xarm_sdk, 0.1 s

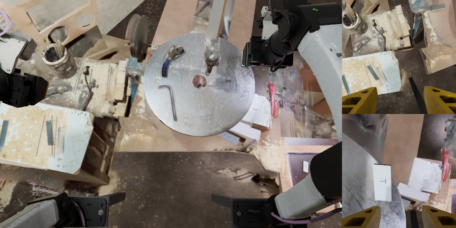R 400 -232 41, 22 2 -97, -5 -100 -3, 41. L 288 310 135, 39 -13 -91, -31 -95 0, 48. Camera 81 7 627, 27 -1 -96, 1 -100 1
right.set_servo_cartesian([400.1, -232.4, 41.3, -178.1, -12.7, -3.2])
right.set_gripper_position(374)
left.set_servo_cartesian([287.7, 309.9, 135.1, 180.0, -24.2, -18.3])
left.set_gripper_position(430)

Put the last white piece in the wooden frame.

right.set_servo_cartesian([408.2, -224.6, 53.1, -179.9, -14.9, -4.3])
right.set_gripper_position(379)
left.set_servo_cartesian([287.7, 309.7, 135.4, 180.0, -24.2, -18.3])
left.set_gripper_position(435)
